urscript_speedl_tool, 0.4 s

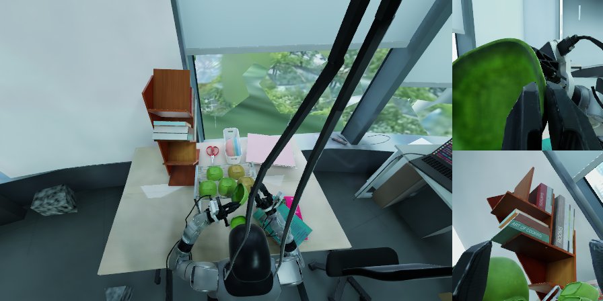R 117 702 431, -47 -52 71, 52 49 70, 69. L 39 715 354, 90 -35 26, 29 3 -95, 4. Camera 1021, -1 74 67, 100 1 0

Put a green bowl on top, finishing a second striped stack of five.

speedl(in_tool([0.021, -0.059, -0.003, 0.27, 0.22, 0.35]), a=5) # right
rq_move(46) # right
speedl(in_tool([0.091, -0.018, 0.049, 0.22, 0.36, -0.15]), a=5) # left
rq_move(255) # left
